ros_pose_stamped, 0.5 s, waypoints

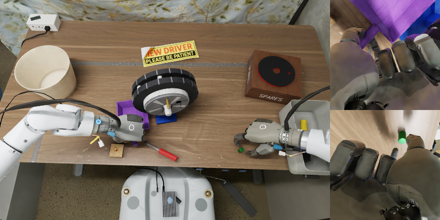R 359 -288 37, -14 11 -98, -77 -64 4, 29, tips -36 -153 234, -33 -191 234, -9 -152 134, 12 -153 130, 32 -156 123. L 401 124 30, 27 5 -96, 24 -97 1, 15, tips -50 156 225, -51 182 227, -23 155 128, -2 156 126, 18 165 120. Camera 163 4 823, 41 0 -91, 0 -100 0
right_pose: {position: {x: 0.3587, y: -0.2875, z: 0.0367}, orientation: {x: -0.901, y: 0.424, z: 0.089, w: 0.018}}
right_gripper: {position: 0.0293}
right_thumb: {thumb_x: -0.0360, thumb_y: -0.1531, thumb_z: 0.2337}
right_index: {index_x: -0.0334, index_y: -0.1914, index_z: 0.2341}
right_middle: {middle_x: -0.0095, middle_y: -0.1518, middle_z: 0.1340}
right_ring: {ring_x: 0.0120, ring_y: -0.1532, ring_z: 0.1296}
right_little: {little_x: 0.0321, little_y: -0.1561, little_z: 0.1232}
left_pose: {position: {x: 0.4010, y: 0.1245, z: 0.0300}, orientation: {x: -0.983, y: -0.122, z: -0.137, w: 0.010}}
left_gripper: {position: 0.0155}
left_thumb: {thumb_x: -0.0496, thumb_y: 0.1559, thumb_z: 0.2251}
left_index: {index_x: -0.0509, index_y: 0.1818, index_z: 0.2267}
left_middle: {middle_x: -0.0231, middle_y: 0.1555, middle_z: 0.1276}
left_ring: {ring_x: -0.0022, ring_y: 0.1563, ring_z: 0.1260}
left_little: {little_x: 0.0184, little_y: 0.1645, little_z: 0.1195}

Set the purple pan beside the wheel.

right_pose: {position: {x: 0.3603, y: -0.2894, z: 0.0534}, orientation: {x: -0.901, y: 0.425, z: 0.089, w: 0.016}}
right_gripper: {position: 0.0324}
left_pose: {position: {x: 0.4001, y: 0.1250, z: 0.0229}, orientation: {x: -0.982, y: -0.122, z: -0.141, w: 0.009}}
left_gripper: {position: 0.0000}
left_index: {index_x: -0.0508, index_y: 0.1816, index_z: 0.2266}
